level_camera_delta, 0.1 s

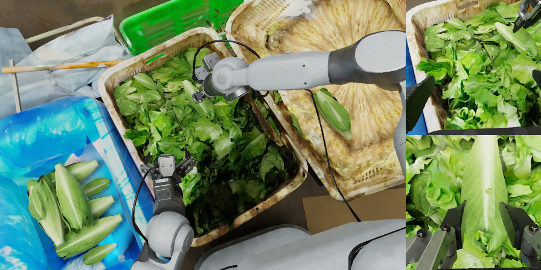R -9 1003 454, -24 95 19, 83 10 54, 39. L -104 895 239, -11 61 79, 99 1 13, 100. Camera 1378, 0 95 30, 100 0 0

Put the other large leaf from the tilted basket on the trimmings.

R522440497504501501501
